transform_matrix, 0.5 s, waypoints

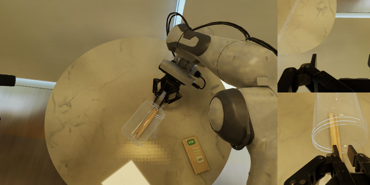R 486 -73 53, -66 42 -62, 52 85 1, 23. L 349 366 399, 46 0 -89, 0 100 0, 88. Camera 70 -48 969, 45 6 -89, 13 -99 0
right matrix: -0.537 0.524 -0.661 0.486 0.317 0.852 0.418 -0.073 0.782 0.015 -0.623 0.053; gripper: 0.023
left matrix: -0.886 -0.002 0.464 0.349 -0.004 1.000 -0.003 0.366 -0.464 -0.004 -0.886 0.399; gripper: 0.088

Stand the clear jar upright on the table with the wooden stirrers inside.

right matrix: -0.527 0.518 -0.674 0.473 0.318 0.855 0.409 -0.123 0.788 0.002 -0.616 0.074; gripper: 0.040
